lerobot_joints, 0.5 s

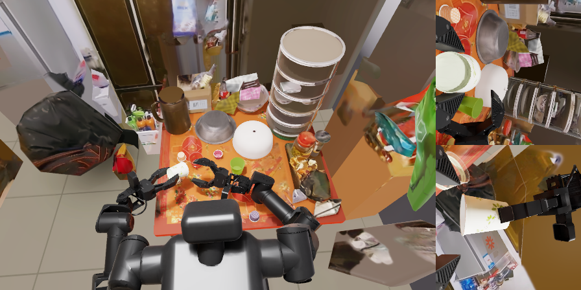R joints -24 -28 43 -78 26 -41 11, 465 85 156, 34 94 1, 46 -18 87, 95. L joints 13 24 16 -127 29 39 -44, 444 171 176, 64 -73 -23, -70 -68 21, 59. Camera -142 -22 1224, 57 -2 -82, -6 -100 -2
{"right_j1.pos": -24.1, "right_j2.pos": -27.9, "right_j3.pos": 42.7, "right_j4.pos": -78.0, "right_j5.pos": 25.6, "right_j6.pos": -40.9, "right_j7.pos": 10.8, "right_grip.pos": 88, "left_j1.pos": 13.4, "left_j2.pos": 24.5, "left_j3.pos": 16.1, "left_j4.pos": -127.4, "left_j5.pos": 29.3, "left_j6.pos": 39.1, "left_j7.pos": -44.4, "left_grip.pos": 55}

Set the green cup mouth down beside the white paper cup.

{"right_j1.pos": 0.5, "right_j2.pos": -43.7, "right_j3.pos": 31.0, "right_j4.pos": -109.1, "right_j5.pos": 2.5, "right_j6.pos": -15.1, "right_j7.pos": 14.4, "right_grip.pos": 88, "left_j1.pos": -9.6, "left_j2.pos": 43.8, "left_j3.pos": -6.4, "left_j4.pos": -130.5, "left_j5.pos": 21.6, "left_j6.pos": 59.1, "left_j7.pos": -45.2, "left_grip.pos": 53}
